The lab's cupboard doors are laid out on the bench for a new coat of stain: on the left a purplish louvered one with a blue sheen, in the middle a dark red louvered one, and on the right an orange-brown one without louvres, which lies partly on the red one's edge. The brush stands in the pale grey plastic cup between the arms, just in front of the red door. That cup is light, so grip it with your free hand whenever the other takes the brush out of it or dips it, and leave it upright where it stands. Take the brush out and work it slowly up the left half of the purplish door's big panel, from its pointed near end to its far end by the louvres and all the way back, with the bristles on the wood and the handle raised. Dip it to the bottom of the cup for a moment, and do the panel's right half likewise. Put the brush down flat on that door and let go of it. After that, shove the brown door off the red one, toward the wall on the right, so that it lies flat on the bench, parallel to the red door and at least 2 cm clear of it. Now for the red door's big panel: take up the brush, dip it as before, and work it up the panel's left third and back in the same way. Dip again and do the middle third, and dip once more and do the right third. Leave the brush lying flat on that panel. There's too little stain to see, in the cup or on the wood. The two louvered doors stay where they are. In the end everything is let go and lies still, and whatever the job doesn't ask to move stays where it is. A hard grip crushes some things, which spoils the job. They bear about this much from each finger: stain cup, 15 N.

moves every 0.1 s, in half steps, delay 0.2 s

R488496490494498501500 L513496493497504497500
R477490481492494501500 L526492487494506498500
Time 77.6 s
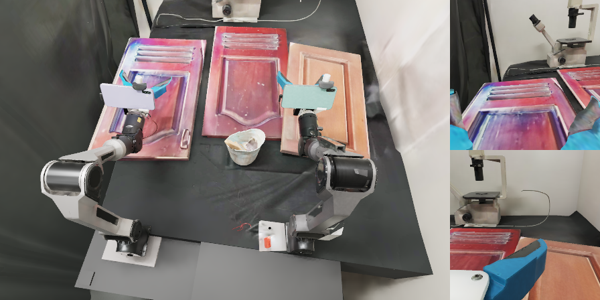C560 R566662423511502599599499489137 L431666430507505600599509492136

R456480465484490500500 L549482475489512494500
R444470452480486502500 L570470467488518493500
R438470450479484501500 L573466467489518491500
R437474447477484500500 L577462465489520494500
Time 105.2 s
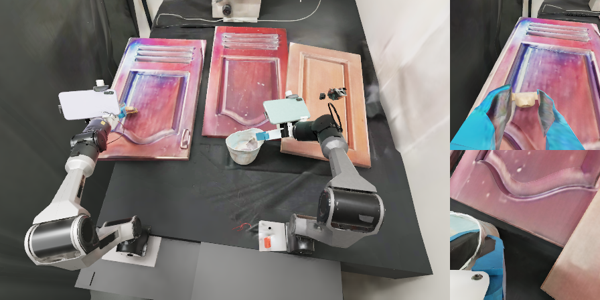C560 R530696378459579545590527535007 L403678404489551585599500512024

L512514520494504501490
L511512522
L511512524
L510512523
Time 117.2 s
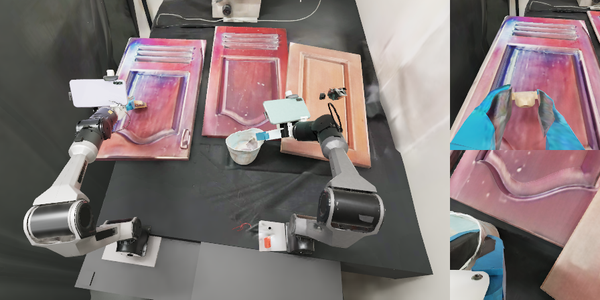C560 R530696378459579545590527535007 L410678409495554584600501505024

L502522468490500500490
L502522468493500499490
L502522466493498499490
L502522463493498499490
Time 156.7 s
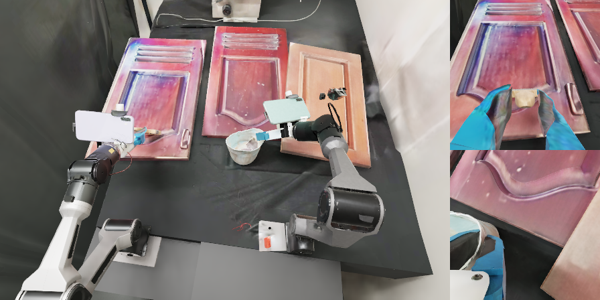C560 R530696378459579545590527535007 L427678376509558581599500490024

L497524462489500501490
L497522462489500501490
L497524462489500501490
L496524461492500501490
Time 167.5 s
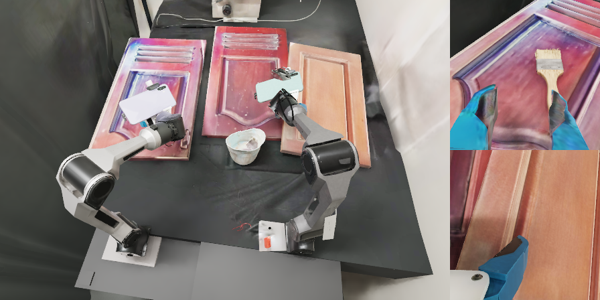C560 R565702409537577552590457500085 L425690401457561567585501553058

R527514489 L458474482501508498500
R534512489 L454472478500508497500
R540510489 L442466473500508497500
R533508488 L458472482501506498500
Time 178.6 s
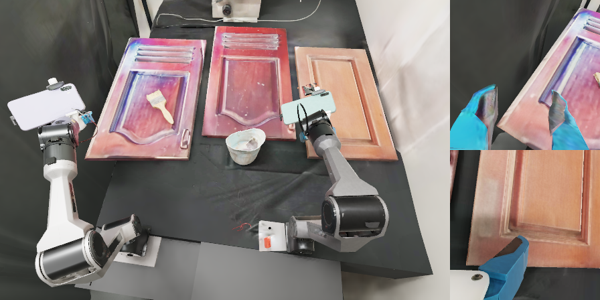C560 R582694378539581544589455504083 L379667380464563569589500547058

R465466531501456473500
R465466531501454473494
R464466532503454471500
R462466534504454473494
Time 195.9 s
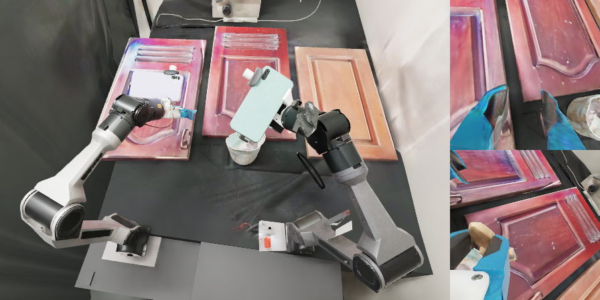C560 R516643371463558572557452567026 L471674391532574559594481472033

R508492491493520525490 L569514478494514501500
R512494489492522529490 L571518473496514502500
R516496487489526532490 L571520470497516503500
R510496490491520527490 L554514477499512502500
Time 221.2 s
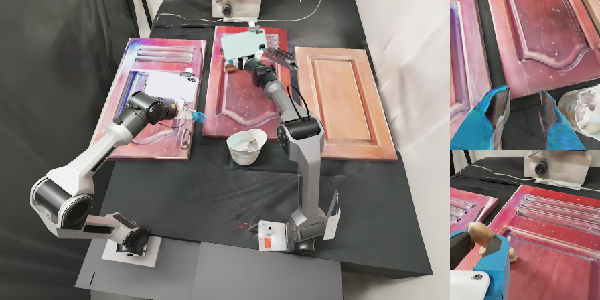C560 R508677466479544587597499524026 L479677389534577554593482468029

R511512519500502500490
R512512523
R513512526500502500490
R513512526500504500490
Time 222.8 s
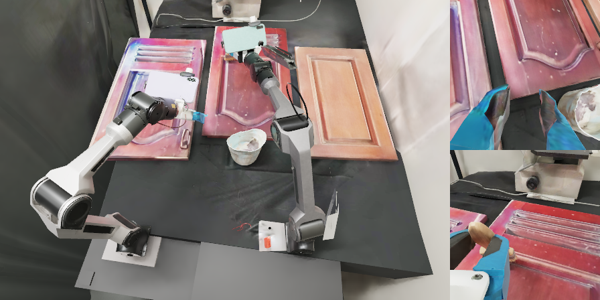C560 R510678481480536591598499522026 L479677389534577554593482468029

R512510523
R515510507
R516510493496502499490
R519510482493502499490
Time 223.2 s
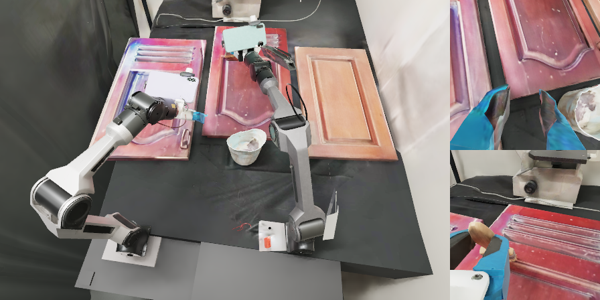C560 R510678484481534592598498521025 L479677389534577554593482468029

R520510478491502498490
R520510475490502497490
R520510475490502497490
R518510478491502498490
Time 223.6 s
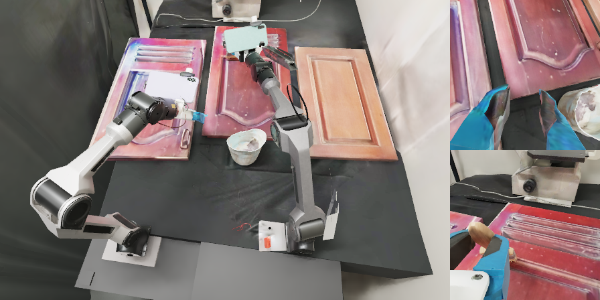C560 R512678482481535592598499521025 L479677389534577554593482468029

R515512479491502498490
R512512476491502498490
R510512472491500498490
R508512471490500497490
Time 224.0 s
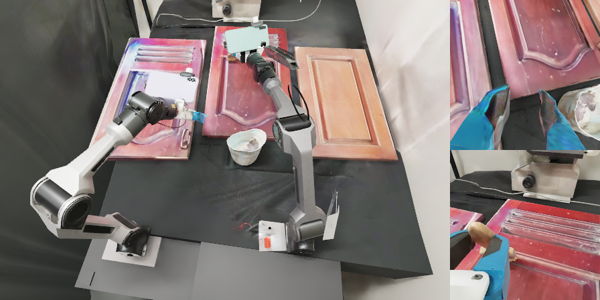C560 R513678479482537591598499520025 L479677389534577554593482468029

R505512471490500497490
R504512470490500500490
R503512474491500498490
R501512473491500498490
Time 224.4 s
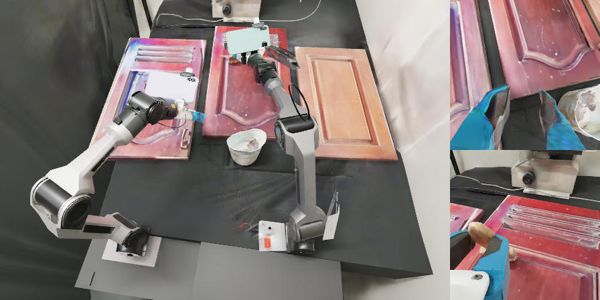C560 R513677475482540590598499520025 L479677389534577554593482468029

R500514472491498498490
R501514470491498498490
R500514469490498497490
R498514468491500498490
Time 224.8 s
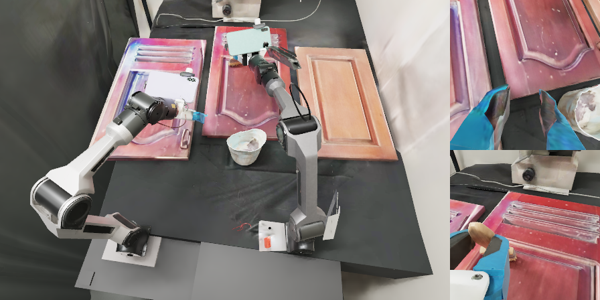C560 R514677472482541589598498521025 L479677389534577554593482468029

R496514466490500500490
R497514469491498498490
R497514472491498498490
R498514470491498498490
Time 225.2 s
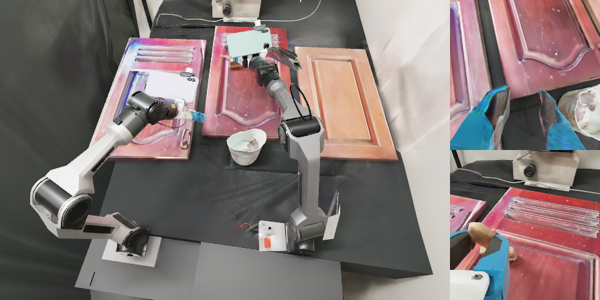C560 R514677468482543588598498521025 L479677389534577554593482468029

R496514466491498498490
R495514465490498497490
R495514465491498498490
R495514465490498500490
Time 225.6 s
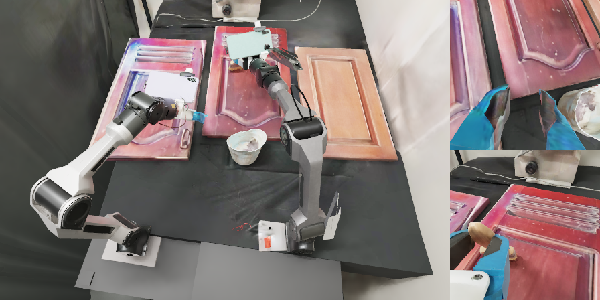C560 R514677465481545588598498522025 L479677389534577554593482468029

R497514469491498498490
R497516469491498498490
R495516468491498498490
R496514466491498498490
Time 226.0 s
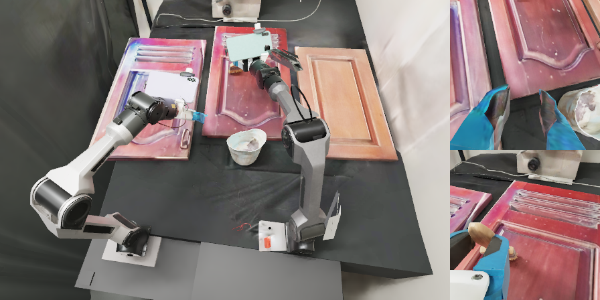C560 R514677461481546587597498522025 L479677389534577554593482468029

R496516466491498498490
R495516465491498498490
R496516463491498498490
R496516466491498498490
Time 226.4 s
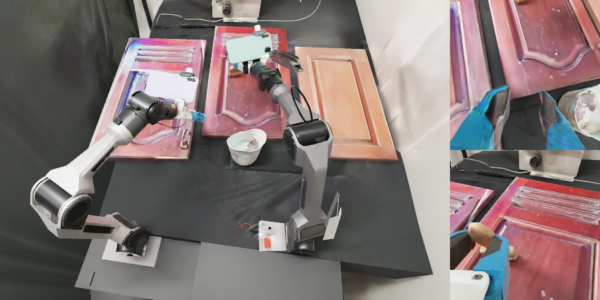C560 R513677457481547586597498523025 L479677389534577554593482468029

R498516468491498498490
R498516468491498498490
R496516466491498498490
R495516465491498498490
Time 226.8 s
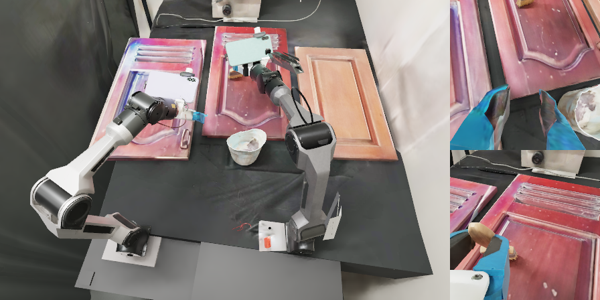C560 R513677453480549585597498524025 L479677389534577554593482468029

R496516463491498498490
R496516463491498498490
R498516465491498498490
R496516466491498498490
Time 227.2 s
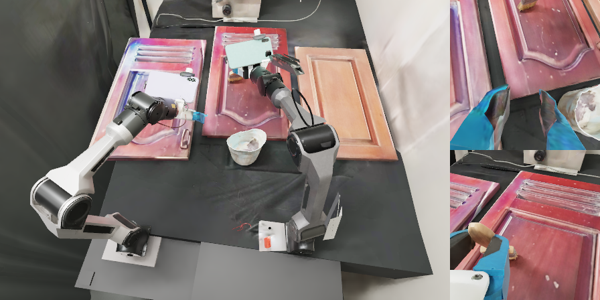C560 R513677450480549584597498525025 L479677389534577554593482468029

R498516465491498498490
R498518465491498498490
R498518465491498498490
R498516465491498498490
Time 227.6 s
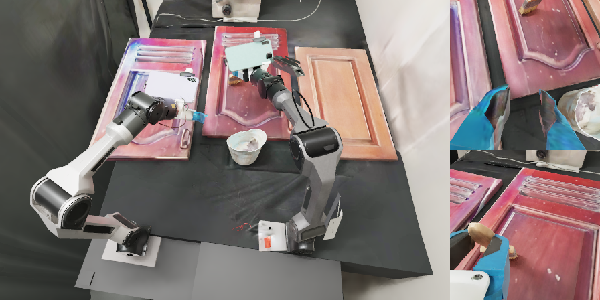C560 R513677446479550584597498525025 L479677389534577554593482468029

R499518463491498498490
R498518465491498498490
R498518465491498498490
R496518463491498498490
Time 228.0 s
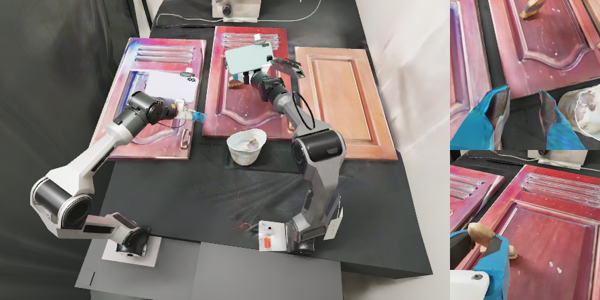C560 R513677442479551583597498526025 L479677389534577554593482468029

R497518462491498498490
R497518462491498498490
R499518463491498498490
R499518463491498498490
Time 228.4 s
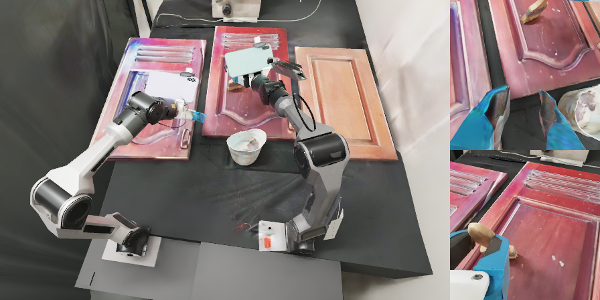C560 R512676437478552582596498527025 L479677389534577554593482468029

R499518463491498498490
R499518463490498497490
R499518463491498498490
R499518463491498498490
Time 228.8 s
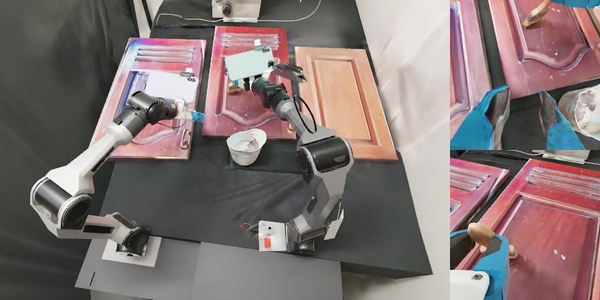C560 R512676434477553582596498528025 L479677389534577554593482468029

R499520463493498497490
R499520463493498497490
R499520463491498498490
R500520464491498498490
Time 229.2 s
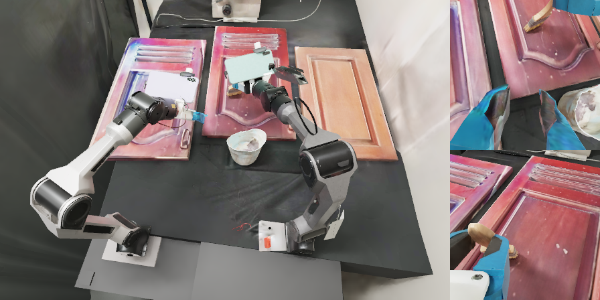C560 R512676430477554581596498529025 L479677389534577554593482468029

R501520470491498498490
R501520470491498498490
R499520466491498498490
R499520463491498498490
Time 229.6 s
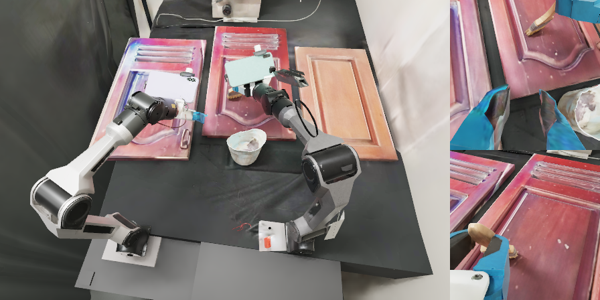C560 R512676427476554581596498529025 L479677389534577554593482468029

R499520460491496498490
R500520462493496497490
R500520462493496497490
R499522463491498498490
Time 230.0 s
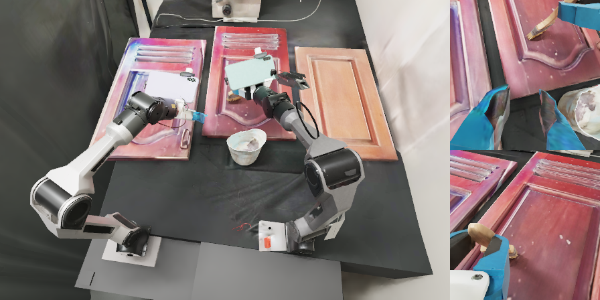C560 R512676423475555580595498531025 L479677389534577554593482468029

R500520469491498498490
R500520469491498498490
R500522464491498498490
R500522462493498497490
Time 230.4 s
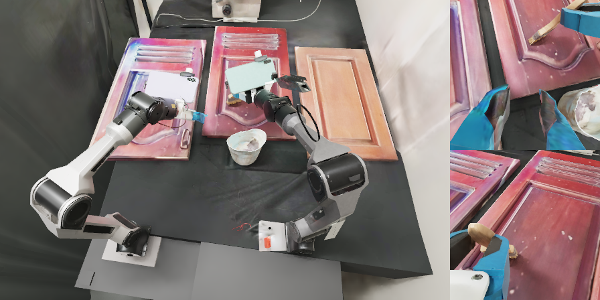C560 R511676420475555580595498531026 L479677389534577554593482468029

R500522462493498497490
R500522462491498498490
R502522463493498497490
R502522463493496497490
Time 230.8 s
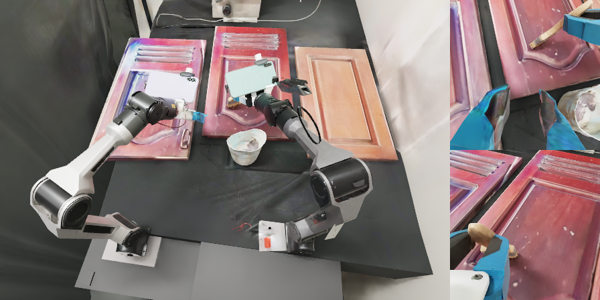C560 R511676415474555579595498532026 L479677389534577554593482468029

R500522464491498498490
R502522466493496497490
R500524464491498498490
R502524463491498498490
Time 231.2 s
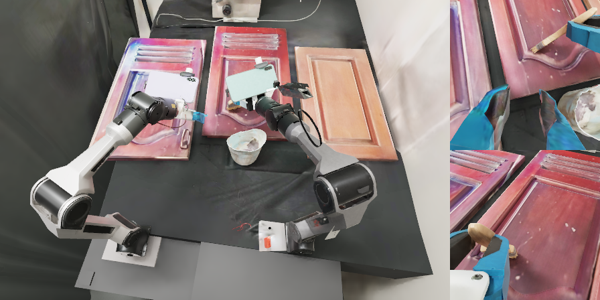C560 R511676412473555579594498533026 L479677389534577554593482468029

R500524462491498498490
R500524462491498498490
R503524461491496498490
R503524461491496495490
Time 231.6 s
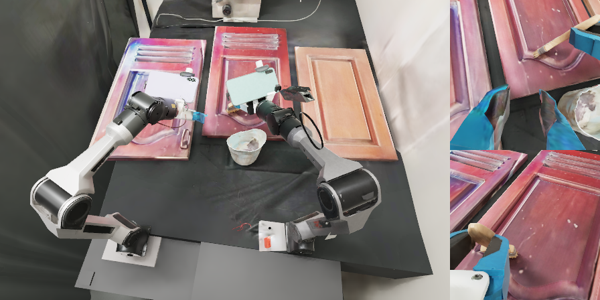C560 R511676408472555579594499534026 L479677389534577554593482468029

R503524464491496495490
R503524464491498498490
R502526463493498497490
R501526460493498497490
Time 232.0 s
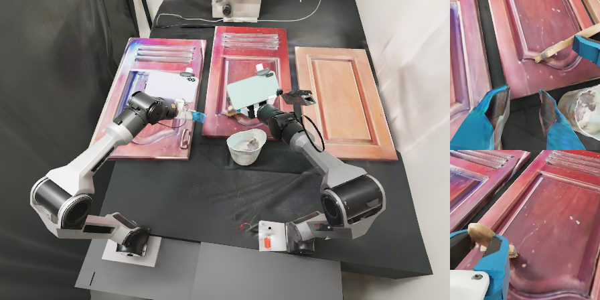C560 R511676405471555578594498535026 L479677389534577554593482468029

R501526460491498498490
R503526461491498498490
R505526463493496497490
R503526461493496497490
